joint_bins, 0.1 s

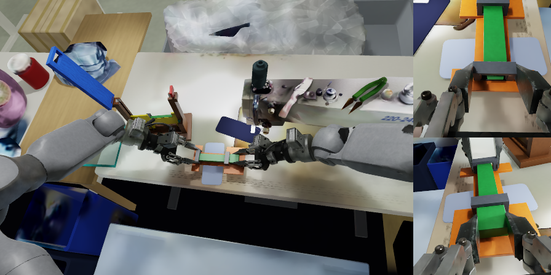R joints -144 -63 67 83 86 26 -27, 482 72 48, 4 88 -47, 100 -5 0, 30. L joints 140 43 -67 -72 -72 -28 56, 490 191 48, -3 -78 -63, -100 6 -1, 42. Camera 154 -2 870, 44 18 -88, 8 -98 -16

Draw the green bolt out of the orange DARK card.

128 130 127 128 128 129 127 0 128 128 128 128 128 128 128 0
